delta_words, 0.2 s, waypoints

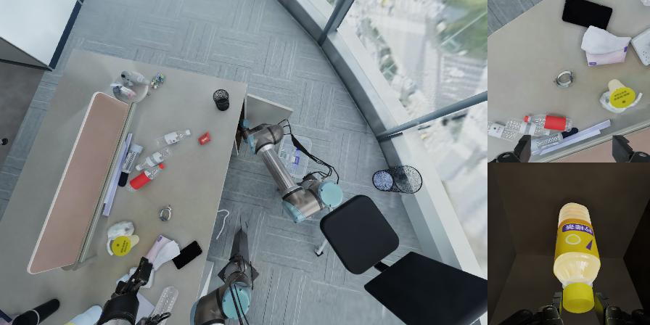R -182 1476 524, -64 77 10, -16 0 -99, 40. L -343 564 -256, -35 88 32, -68 0 -74, 87. Camera 994, 0 99 15, 100 0 0

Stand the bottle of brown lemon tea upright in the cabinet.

R right 0 open 26 L open 1
